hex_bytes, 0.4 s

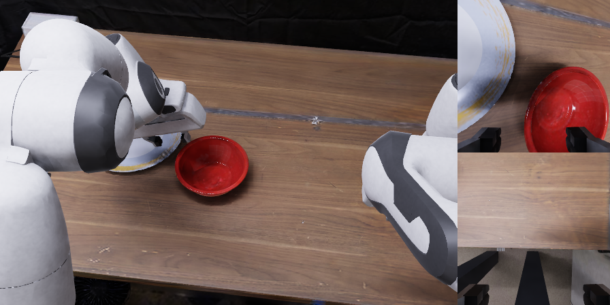R 304 774 477, 0 100 -4, 99 -1 -10, 78. L -124 957 783, 36 93 -1, 93 -36 -12, 54. Camera 1067, 0 79 62, 100 0 0

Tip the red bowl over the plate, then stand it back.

80080080080080080000080480A7B680380A807473
